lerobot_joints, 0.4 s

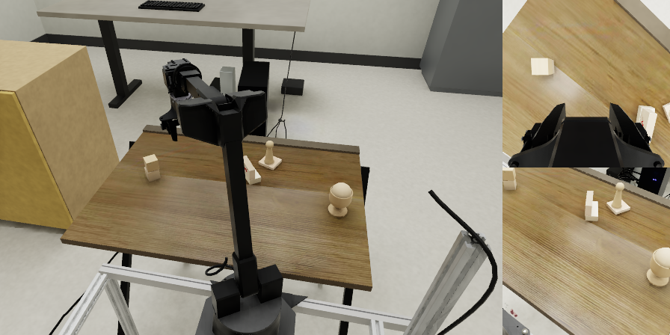R joints 31 15 -6 -1 65 -8, 343 201 142, 17 11 -98, 64 -77 2, 47. Camera -283 -53 562, 77 13 -62, 17 -99 0
{"j1.pos": 31.3, "j2.pos": 15.1, "j3.pos": -6.4, "j4.pos": -1.0, "j5.pos": 65.4, "j6.pos": -8.2, "grip.pos": 88}

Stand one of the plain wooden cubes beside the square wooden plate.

{"j1.pos": 38.8, "j2.pos": 26.2, "j3.pos": -20.6, "j4.pos": -2.6, "j5.pos": 74.6, "j6.pos": -0.4, "grip.pos": 88}
